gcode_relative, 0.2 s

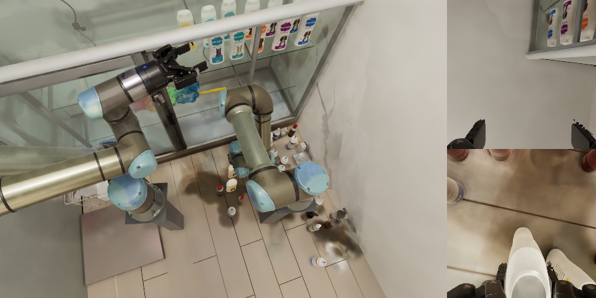R 306 -101 203, -2 0 -100, -91 -41 1, 40. L 296 42 1169, 50 -86 0, 86 50 -9, 87. Camera -210 6 1642, 41 -3 -91, -7 -100 0

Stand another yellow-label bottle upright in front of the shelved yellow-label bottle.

T1 G91 G1 X2.7 Y1.8 Z66.8 A0.1 B2.2 C1.5 S0.0
T2 G91 G1 X0.0 Y0.0 Z0.0 A0.0 B0.0 C0.0 S87.6
